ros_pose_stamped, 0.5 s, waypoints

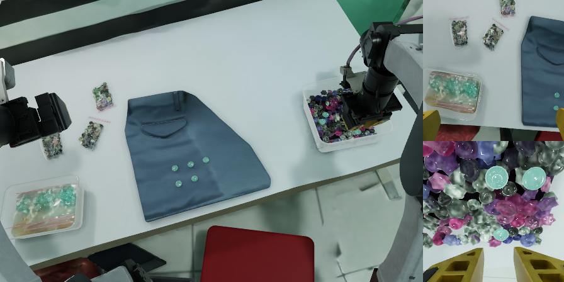R 383 -242 55, -9 -1 -100, 23 -97 -1, 24. L 239 372 304, 43 19 -88, 38 -92 -1, 94. Camera 3 -3 725, 45 14 -88, 6 -99 -12
right_pose: {position: {x: 0.3829, y: -0.2417, z: 0.0553}, orientation: {x: 0.992, y: 0.116, z: -0.043, w: 0.001}}
right_gripper: {position: 0.0236}
left_pose: {position: {x: 0.2388, y: 0.3722, z: 0.3041}, orientation: {x: -0.952, y: -0.188, z: -0.236, w: 0.051}}
left_gripper: {position: 0.0944}

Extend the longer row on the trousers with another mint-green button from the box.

right_pose: {position: {x: 0.3816, y: -0.2452, z: 0.0294}, orientation: {x: 0.993, y: 0.115, z: -0.040, w: 0.001}}
right_gripper: {position: 0.0232}
left_pose: {position: {x: 0.2386, y: 0.3722, z: 0.3042}, orientation: {x: -0.952, y: -0.188, z: -0.236, w: 0.051}}
